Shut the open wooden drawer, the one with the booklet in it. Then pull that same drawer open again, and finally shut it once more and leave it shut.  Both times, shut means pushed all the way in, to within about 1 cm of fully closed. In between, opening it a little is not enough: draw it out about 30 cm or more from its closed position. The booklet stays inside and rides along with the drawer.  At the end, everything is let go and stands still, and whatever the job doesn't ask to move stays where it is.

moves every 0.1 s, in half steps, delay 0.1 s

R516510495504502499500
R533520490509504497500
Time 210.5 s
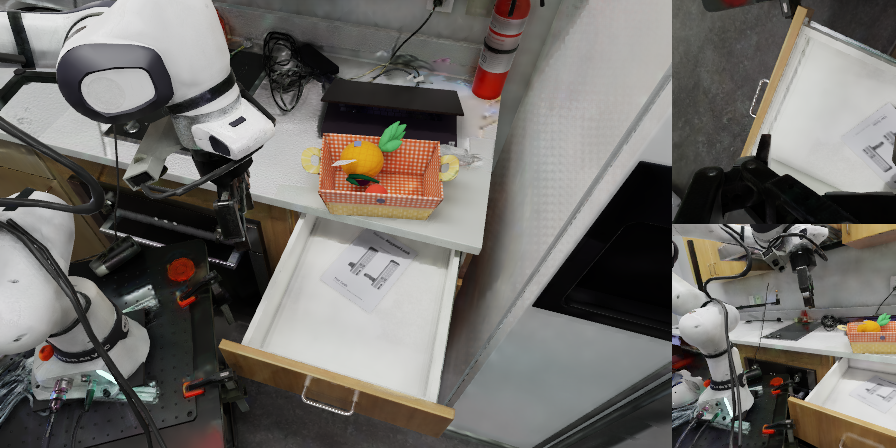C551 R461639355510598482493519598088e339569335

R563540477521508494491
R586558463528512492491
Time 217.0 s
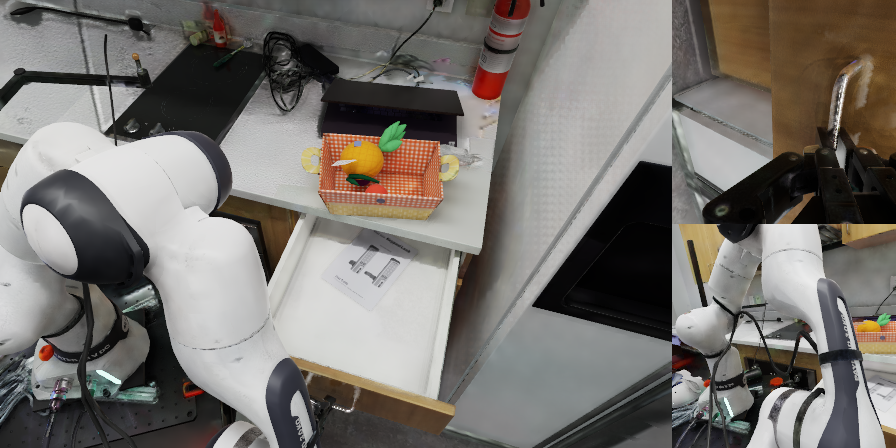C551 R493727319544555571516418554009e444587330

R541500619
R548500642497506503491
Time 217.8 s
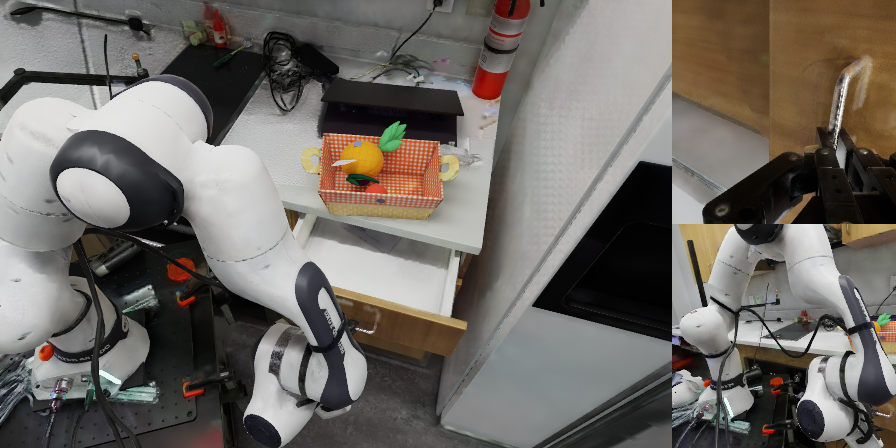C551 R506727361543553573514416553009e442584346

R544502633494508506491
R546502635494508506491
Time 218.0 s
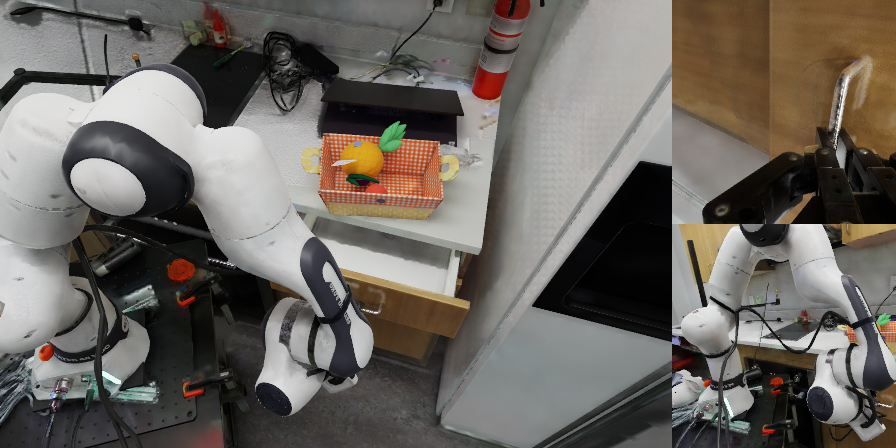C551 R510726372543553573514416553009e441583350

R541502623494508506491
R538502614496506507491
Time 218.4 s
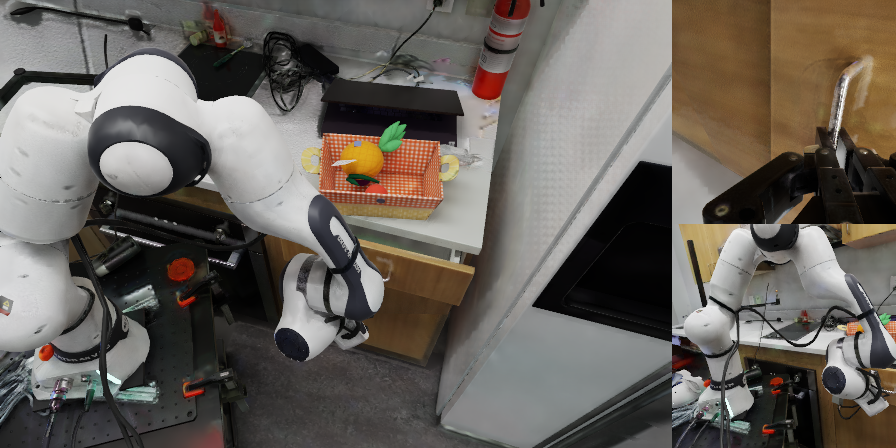C551 R517726392544554572514417554009e441584358

R522502562498506506491
R518502548498506506491
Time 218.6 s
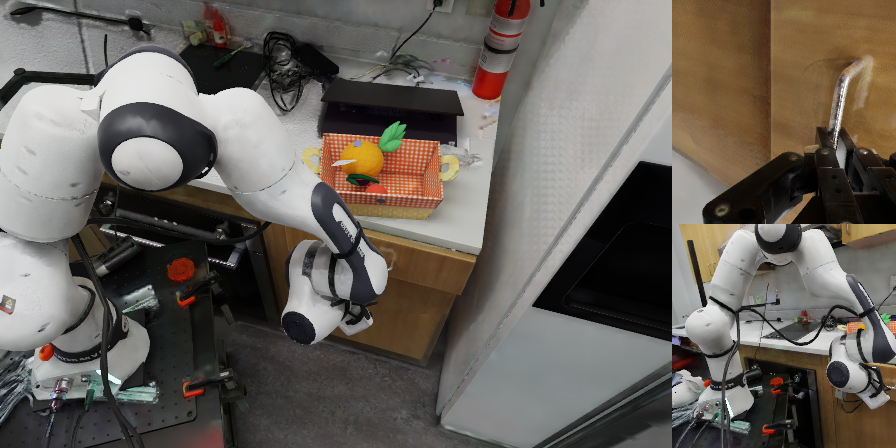C551 R519726399544554572514417554009e441585361

R512502534498506506491
R510502527498506506491
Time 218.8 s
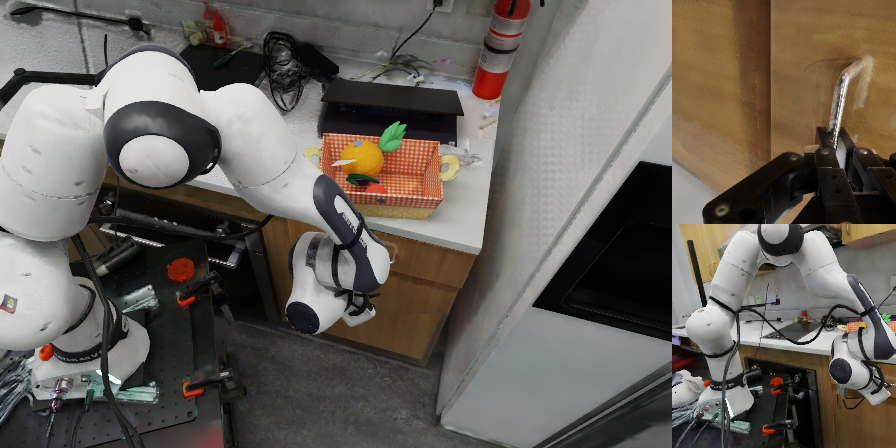C551 R520726403544554572514417554009e441586362

R507502517498506506491
R506502515498506506491
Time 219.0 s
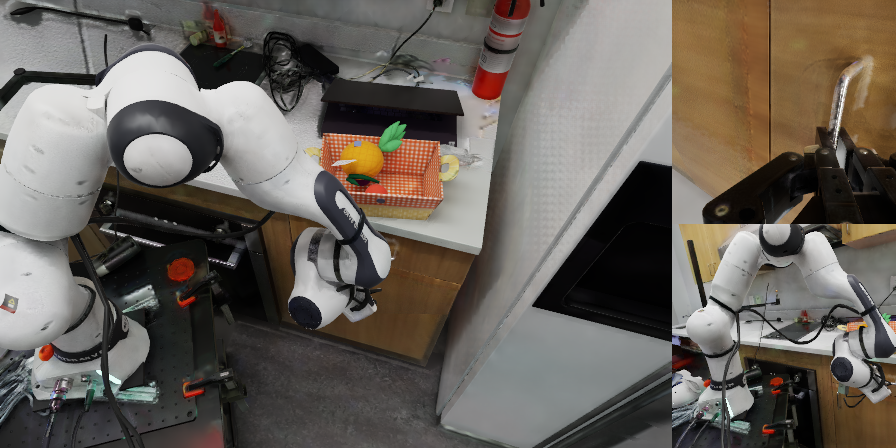C551 R521726405543554572514417554009e441587363

R507502517498506506491
R508502520498506506491
R508502520498506506491
R508502520498506506491
R508502520498506506491
R508502520498506506491
R508502520498506506491
R508502520498506506491
R508502520498506506491
R508502520498506506491
R508502520498506506491
R508502520498506506491
R508502520498506506491
R508502520498506506491
R508502520498506506491
R503502505498506506491
R499502491498506506491
R489502458498506506491
R478502425498506506491
R462502378498506506491
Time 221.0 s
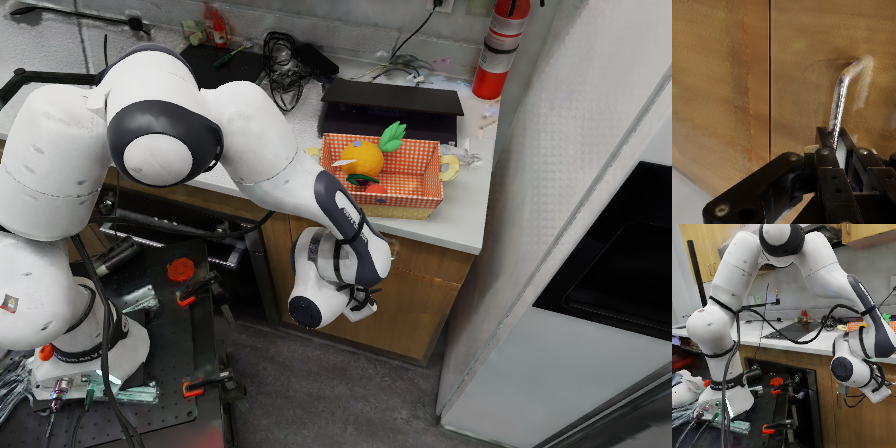C551 R521726405543554572514417554009e441587363

R448502333498506506491
R435502295496508505491
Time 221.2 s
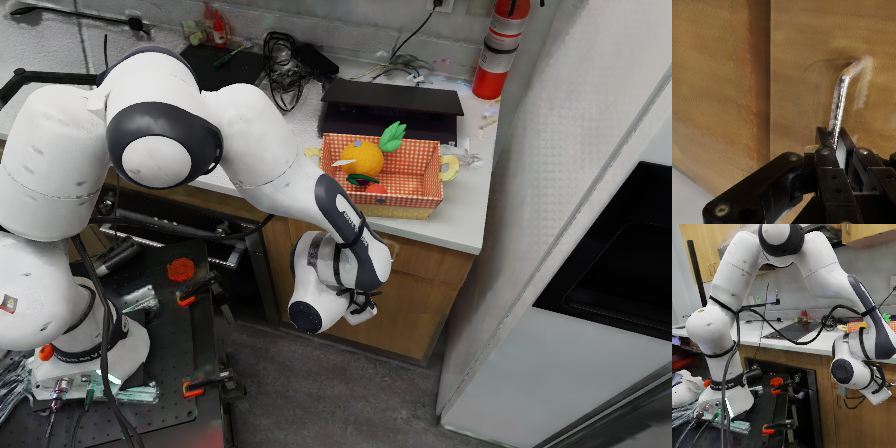C551 R520726402542554573514417553009e441586362

R429502274494510504491
R427502269492512504491
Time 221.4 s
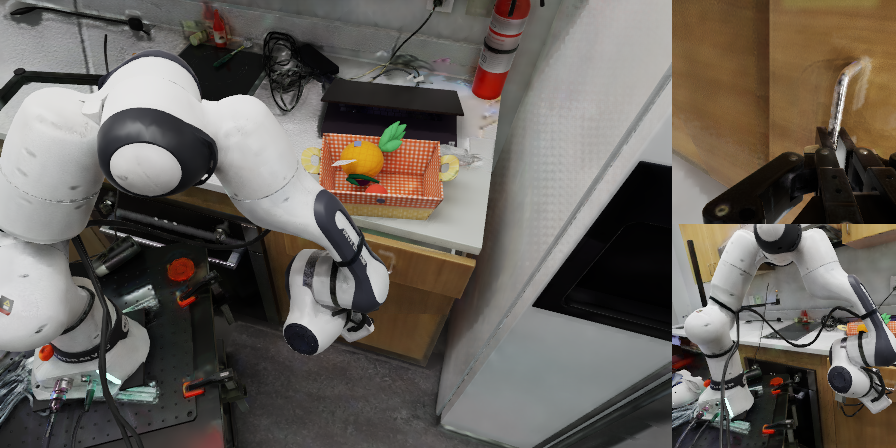C551 R516726392541553574514416552009e442585357

R429502274492512504491
R431502281492512504491
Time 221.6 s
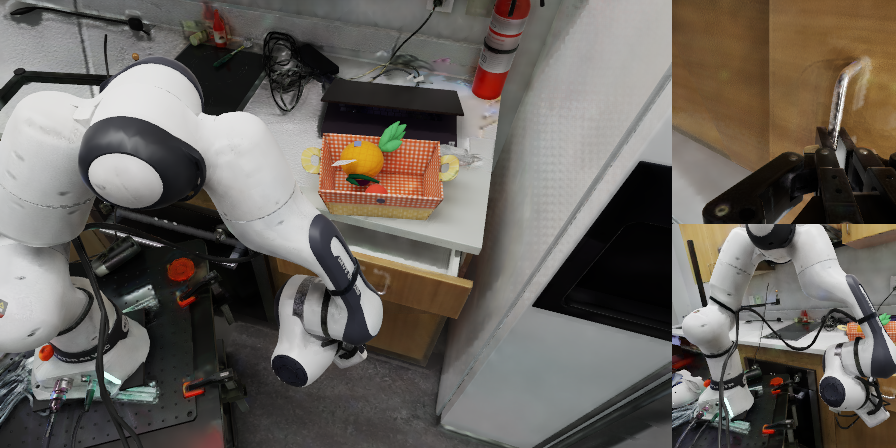C551 R512726379541553574514416552009e442584351

R435502289492512504491
R435502295492512504491
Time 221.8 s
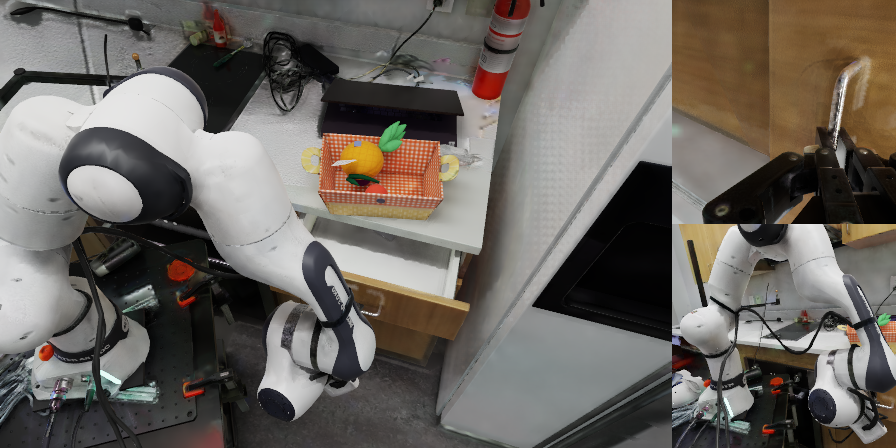C551 R507727362541553574514416552009e442583344

R436502298493512502491
R443502315493510502491
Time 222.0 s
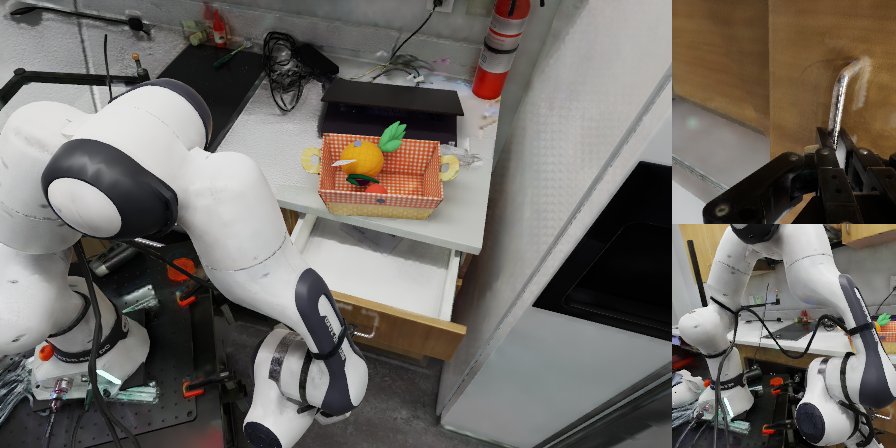C551 R503727350542554573515416553009e442583339

R448500333494510500491
R459500364496508501491
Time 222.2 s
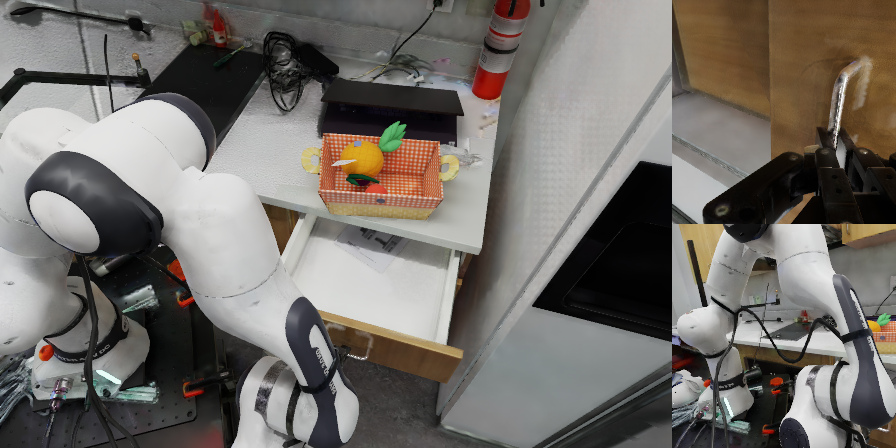C551 R500727341542554572516417553009e442583335

R467500390496506501491
R478500427
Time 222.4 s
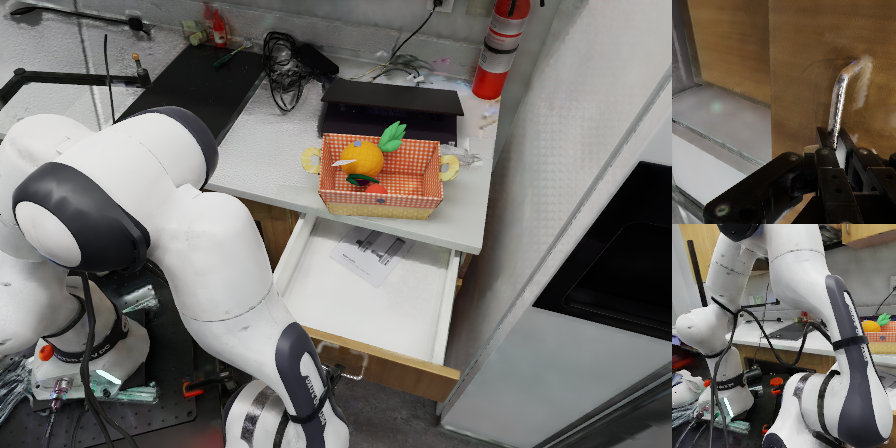C551 R497727332543555572516417554009e442584331

R486500453
R491500470
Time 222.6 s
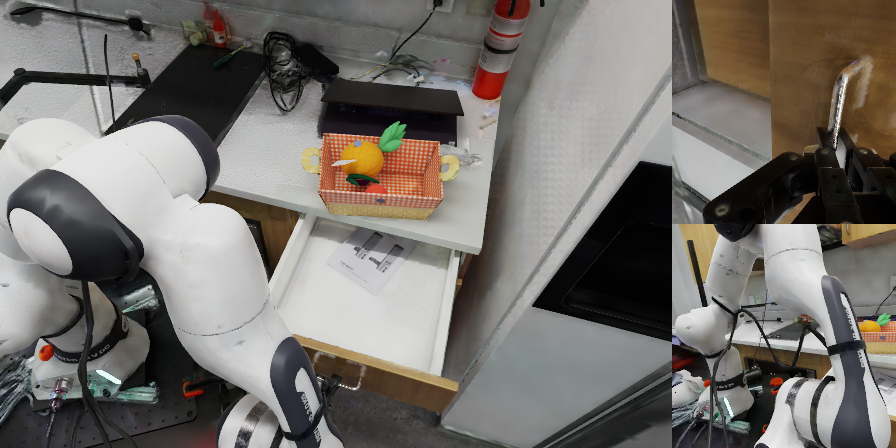C551 R496727328544555571516417554009e442584329

R494500475
R494500475
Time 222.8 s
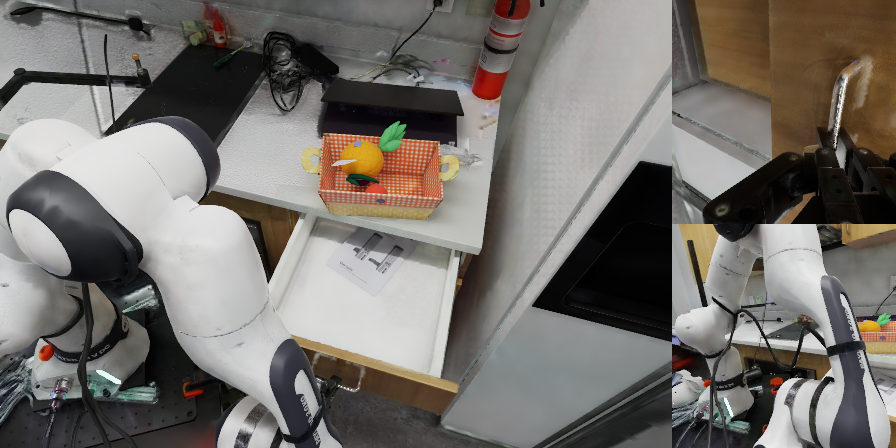C551 R496727328544555571516417554009e442584329

R494500475
R495500477
R496500480
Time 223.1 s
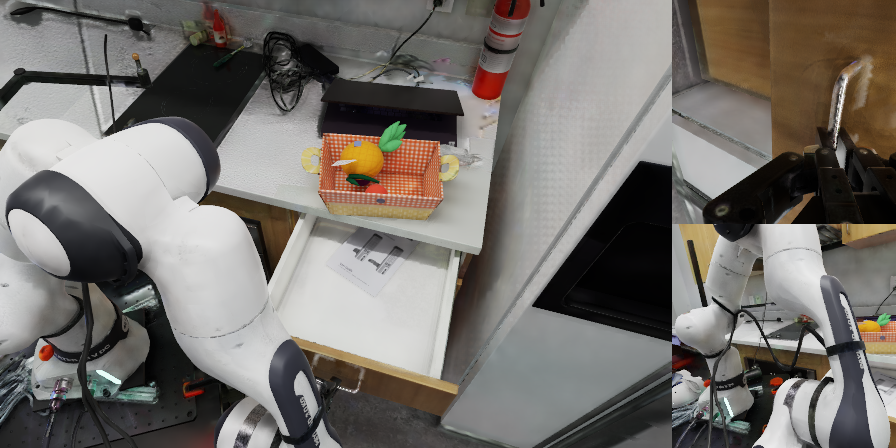C551 R495727327544555571516418554009e442584329

R498500487
R500500494
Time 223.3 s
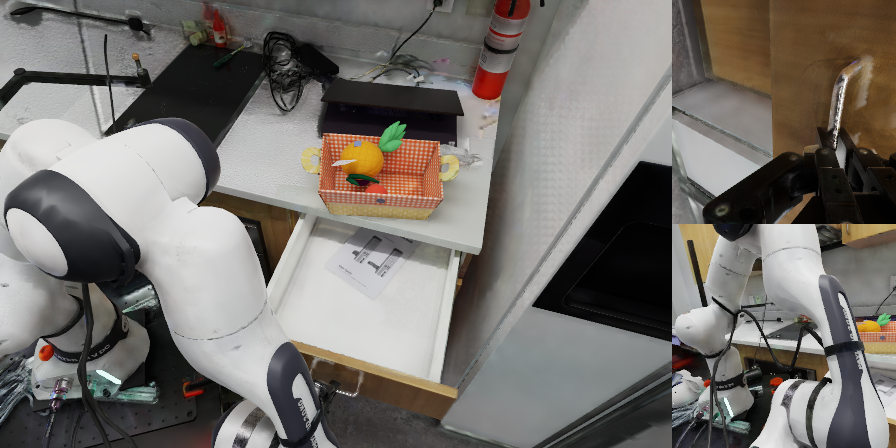C551 R495727325544556570517418555009e442584329

hold
R503500503
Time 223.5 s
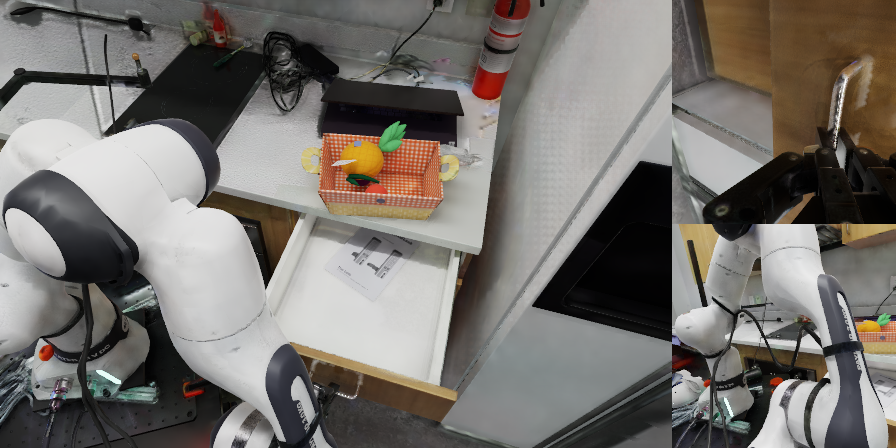C551 R494727324544556570517418555009e442584329

R503500503
R503500503
R503500503
R503500503
R503500503
R503500503
R503500503
R507500517
R513500532
R522500560
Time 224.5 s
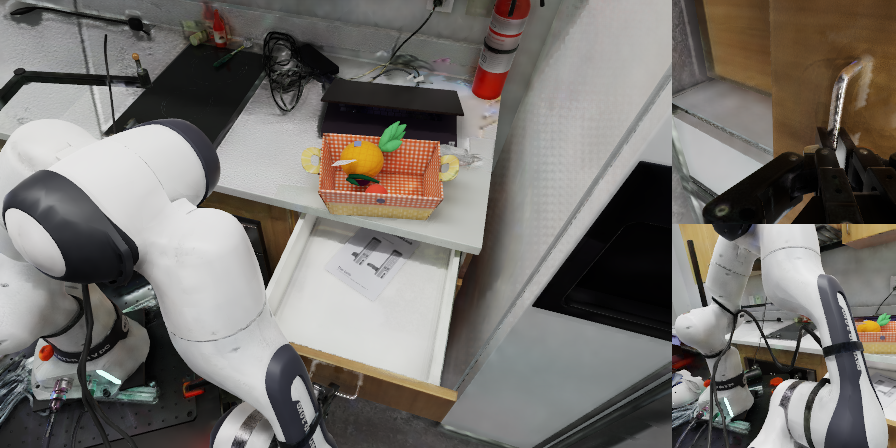C551 R494727324544556570517418555009e442584329

R532500588
R543500626
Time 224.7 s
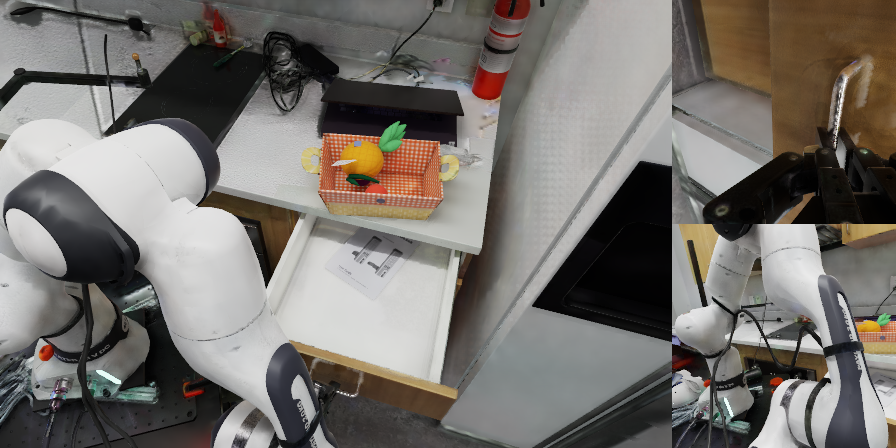C551 R495727327545555571517417554009e442584329

R551500652
R555500666
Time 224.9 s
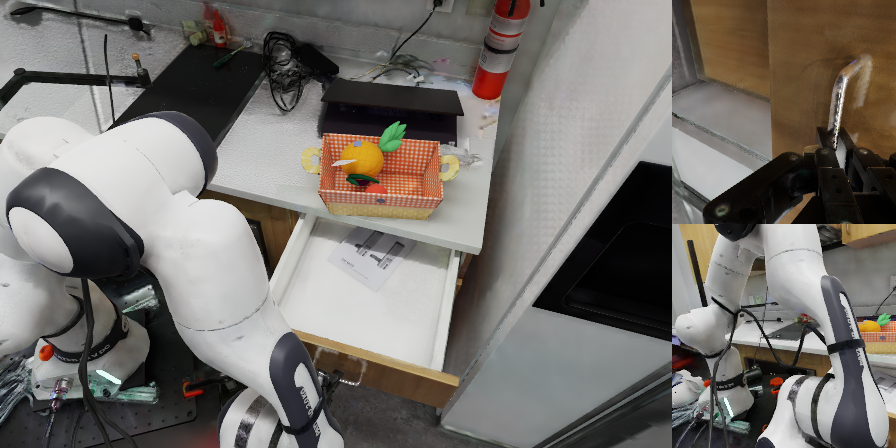C551 R497727333545554571517417553009e442584331

R557500671
R555500666
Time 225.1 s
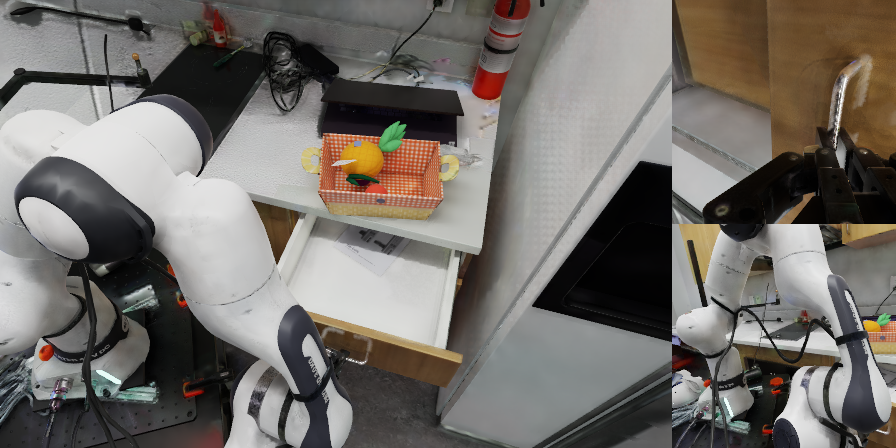C551 R501727345545554571517417553009e441583336

R553500659
R551500652
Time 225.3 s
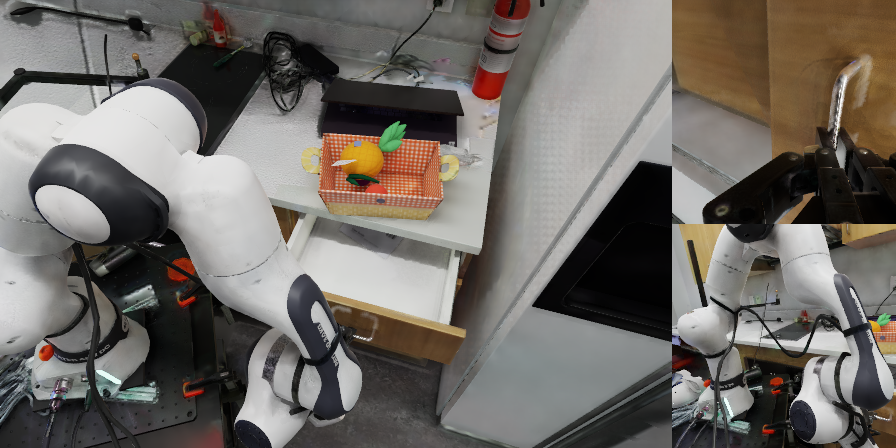C551 R505727357545554571517417553009e441582341

R548502647
R548502647
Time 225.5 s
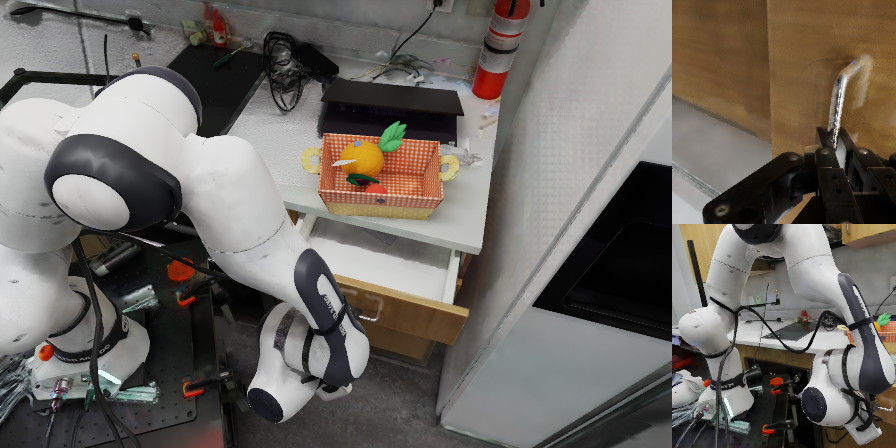C551 R509727368545554571517417553009e441582345

R550502649
R546502640
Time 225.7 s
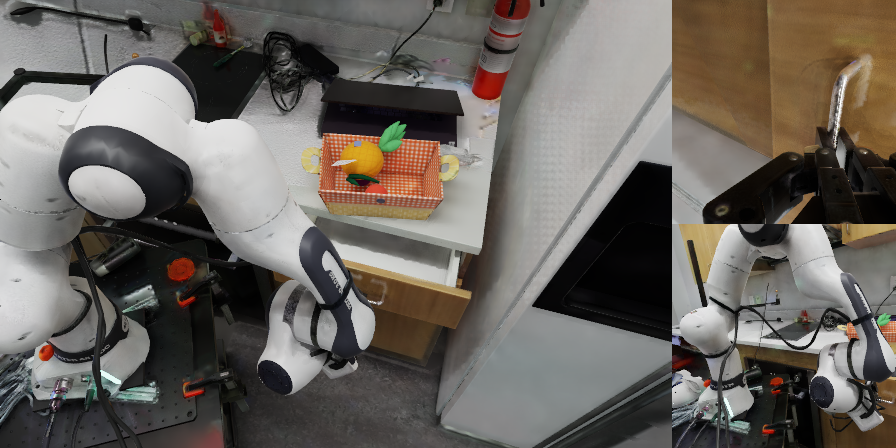C551 R512727378545555570518417554009e440582349

R544502633
R538502614
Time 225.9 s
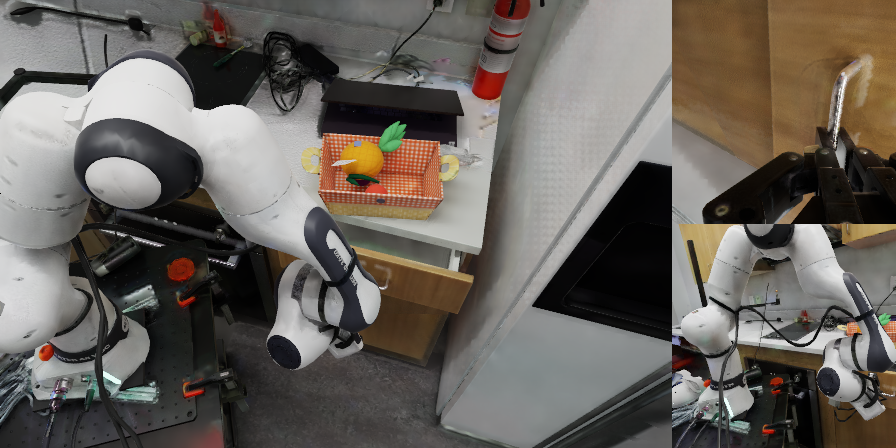C551 R515727387545556570518418554009e440583353

R534502600
R528502581
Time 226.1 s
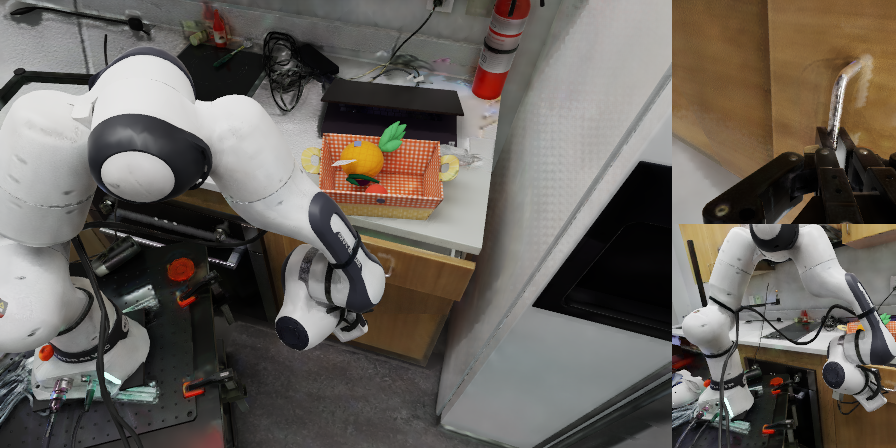C551 R518727397545556570518418554009e441584357

R524502569
R520502555
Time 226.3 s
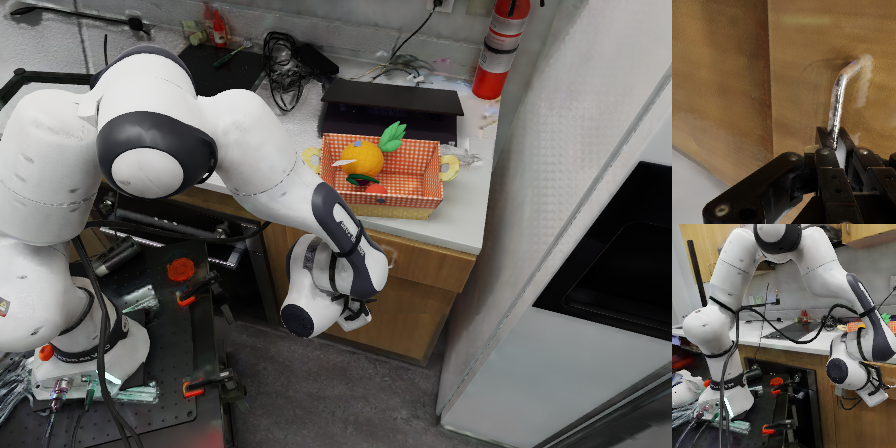C551 R519726401545556570518418554009e441585359

R517502546
R513502538
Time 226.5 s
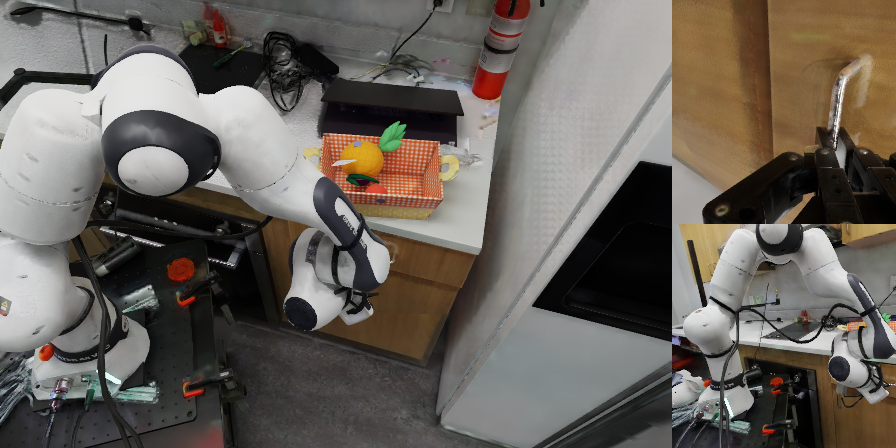C551 R520726403545556570518418554009e441585359

R512502534
R511502529
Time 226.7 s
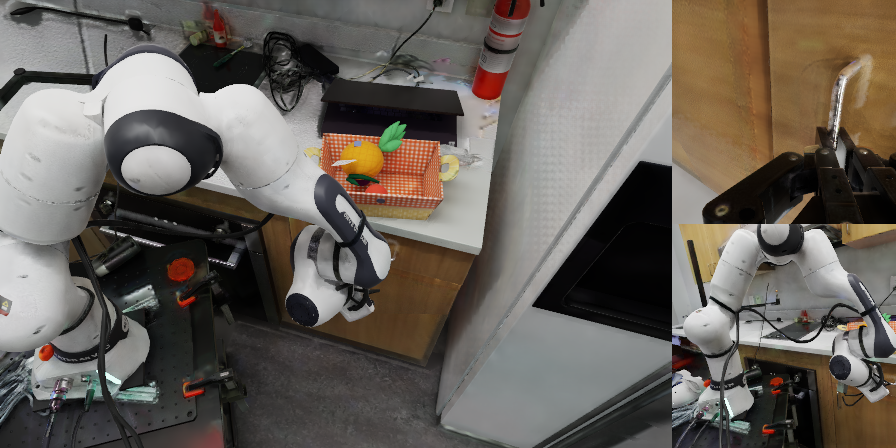C551 R521726405545556570518418554009e441586360

R511502529
R511502529
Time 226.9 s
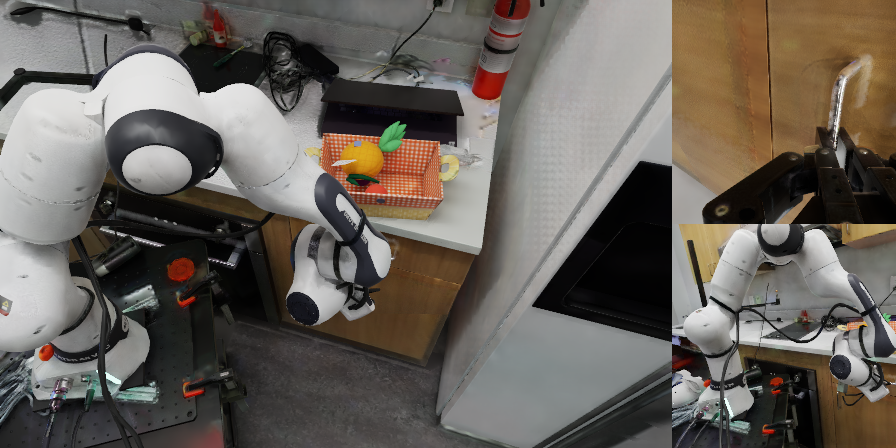C551 R521726405545556570518418554009e441586360

R511502529
R511502529
R511502529
R511502529
R511502529
R511502529
R511502529
R511502529
R511502529
R511502529
R511502529
R511502529
R506502515498498499523
R502502501498498499523
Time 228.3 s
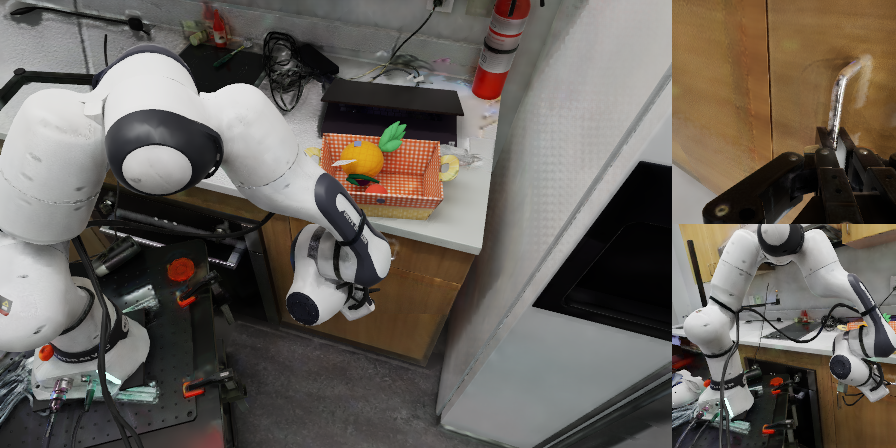C551 R521726405545556570518418554009e441586360

R499500497498498499522
R490502492497498501513
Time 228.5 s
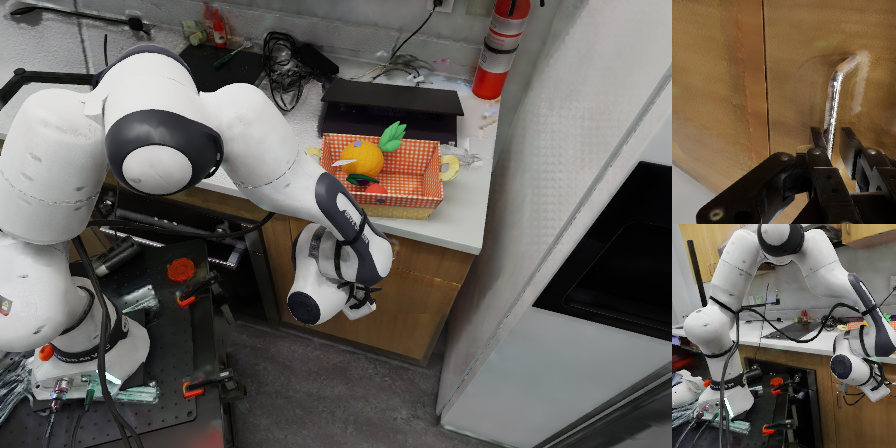C551 R522726405545555570518417554023e441586360

R468480464497498501516
R447456438497498501512
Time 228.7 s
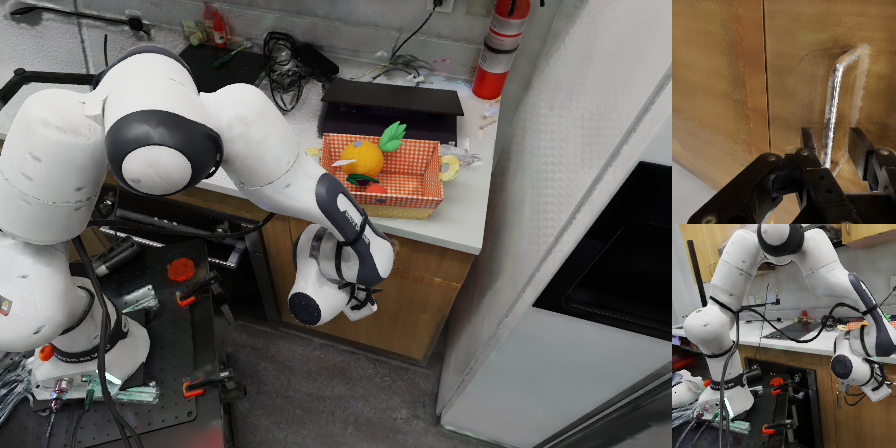C551 R523726404546555570518417554033e441586360

R423430413497496501540
R406406401499496502540
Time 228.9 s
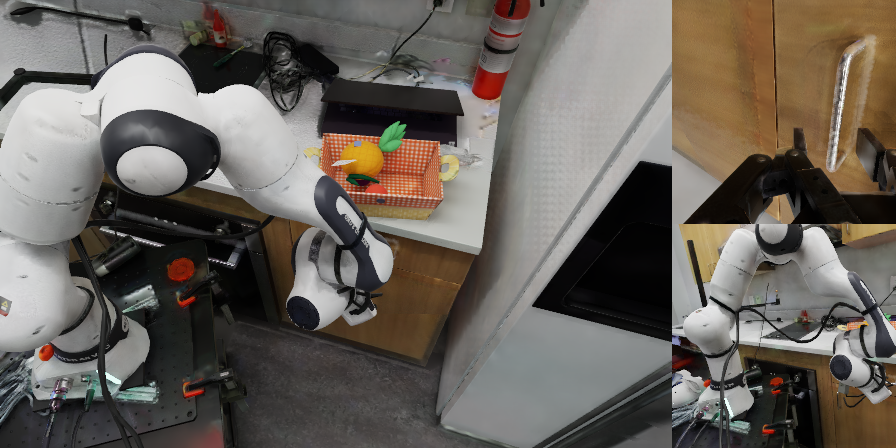C551 R522725400546556569519418555044e440584358

R417416432502494501540
R431434467504494499535
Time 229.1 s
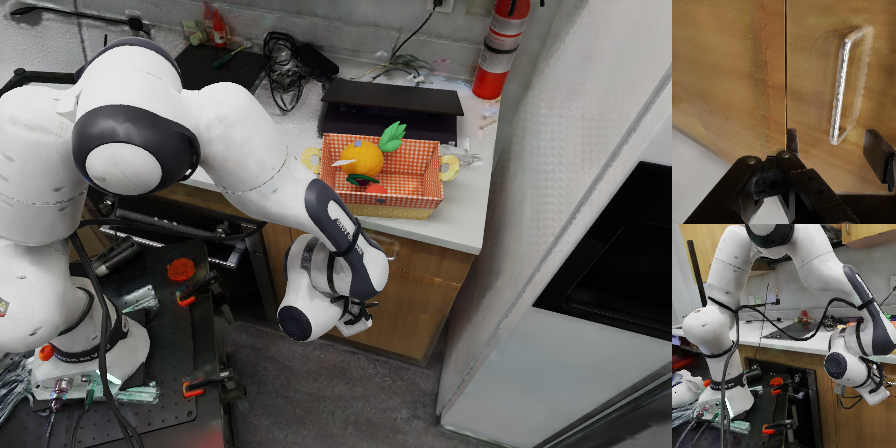C551 R518719389546557567519419556062e436578354

R446460499504492499525
R453480514504492501516
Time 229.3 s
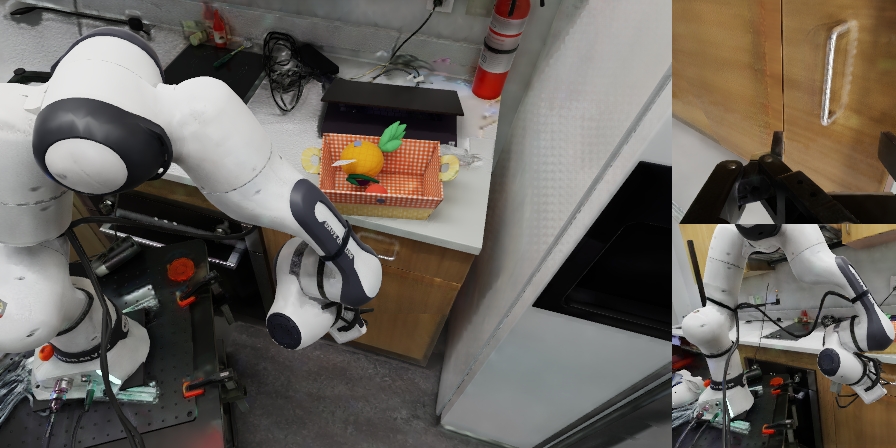C551 R516716387547557568519419555076e433576352

R461490517501492503507
R463492515501492503500
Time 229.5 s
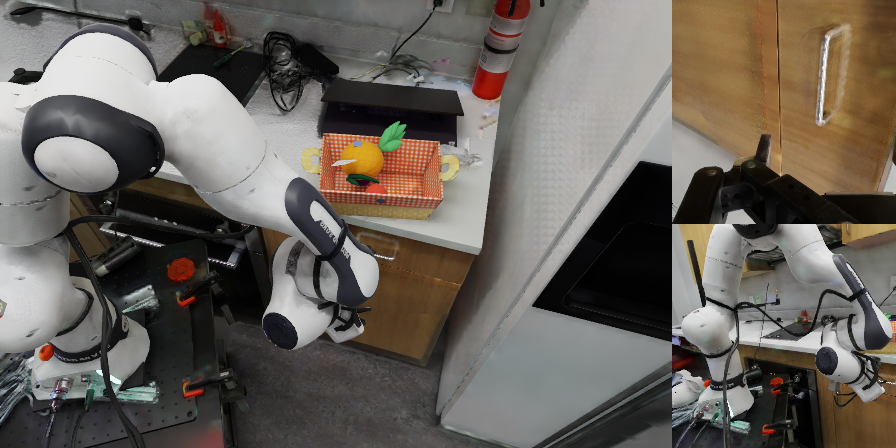C551 R515715387547556568519418555088e432575351

R470492513502494501500
R480490510
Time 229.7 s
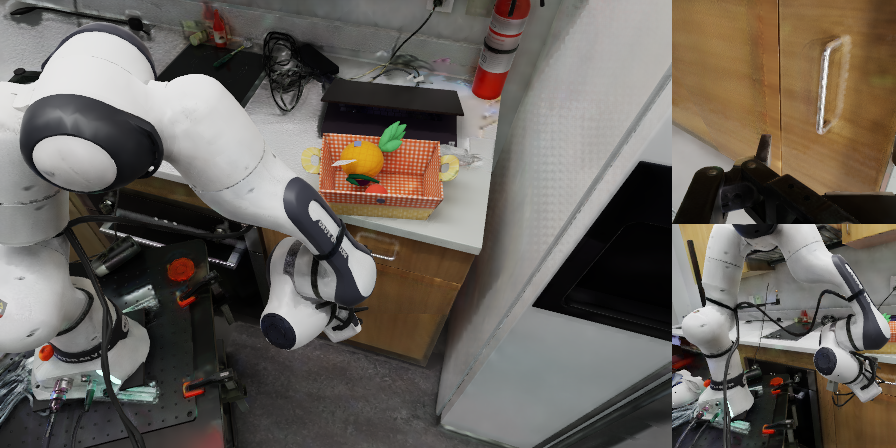C551 R512715388545556569518418555088e431574351

R491492503
R498494499
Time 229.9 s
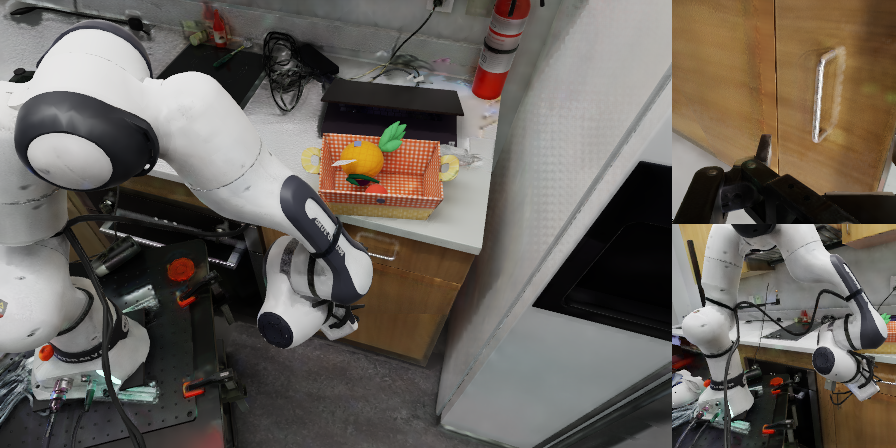C551 R511714390544556570518418554088e430573351

R503498497
R503502497
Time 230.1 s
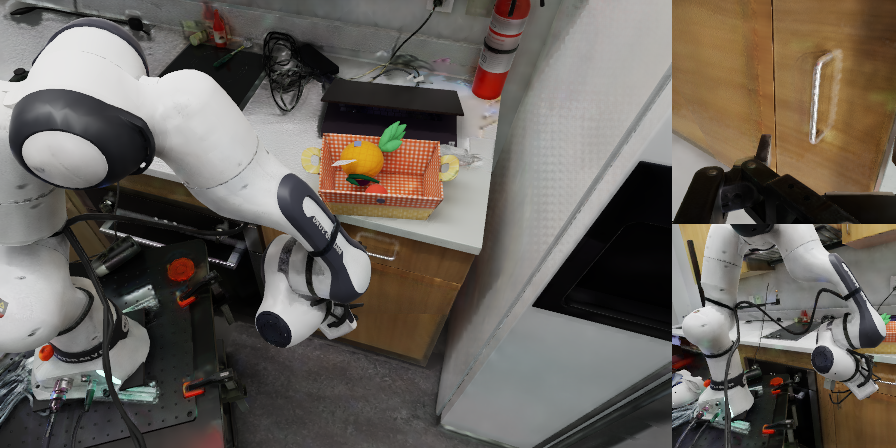C551 R510713390544556570518418554088e430573351

R503504497
R503504499
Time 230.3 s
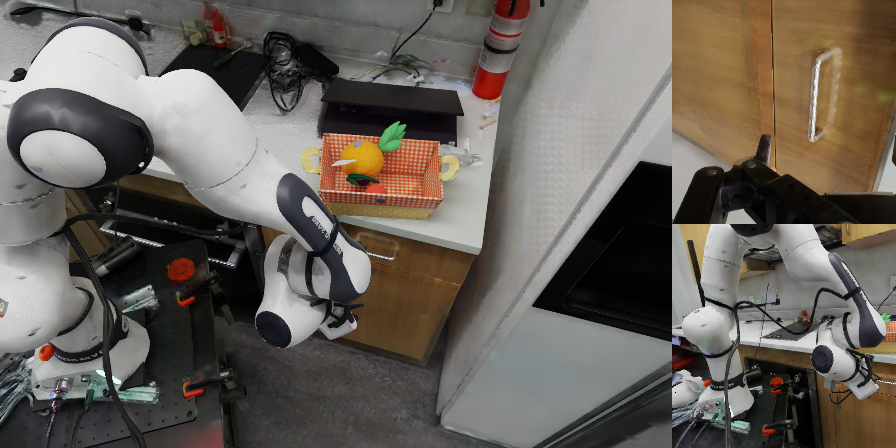C551 R510713389545556570518418554088e429573351

R502504501
R502504501
R502504501
R502504501
R502504501
R502504501
R502504501
R502504501
R502504501
R502504501
R502504501
R502504501
R504502499
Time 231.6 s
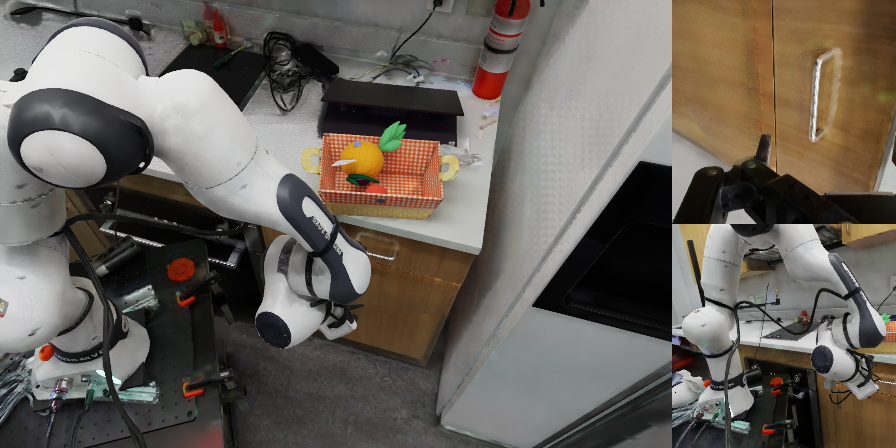C551 R510714389544556570518418554088e430573351

R504502499
R504500499
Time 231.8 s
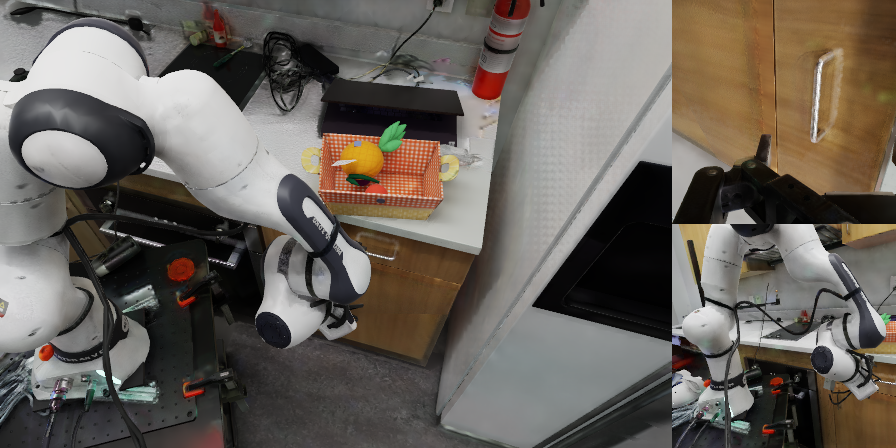C551 R510714389544556570518418554088e430573351

done
